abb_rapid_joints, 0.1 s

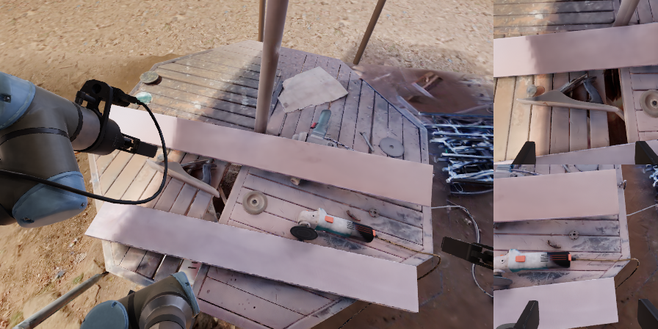R joints -73 -54 -112 -78 83 14, 375 -361 417, 47 0 -88, 3 -100 1, 88. L joints -46 -54 -111 -85 72 41, 376 369 416, 47 0 -88, -1 -100 0, 87. Camera 125 2 901, 51 18 -84, 33 -94 0
T_ROB_R: MoveAbsJ [-72.5,-54.3,-112.1,-77.7,83.2,14.0], vmax, fine, tool0;
T_ROB_R: g_MoveTo 87.6;
T_ROB_L: MoveAbsJ [-45.7,-54.4,-110.9,-84.5,72.2,41.2], vmax, fine, tool0;
T_ROB_L: g_MoveTo 87.4;

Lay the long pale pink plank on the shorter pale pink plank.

T_ROB_R: MoveAbsJ [-73.9,-55.3,-112.4,-76.1,84.3,12.6], vmax, fine, tool0;
T_ROB_L: MoveAbsJ [-44.6,-55.3,-111.3,-83.6,71.5,42.2], vmax, fine, tool0;
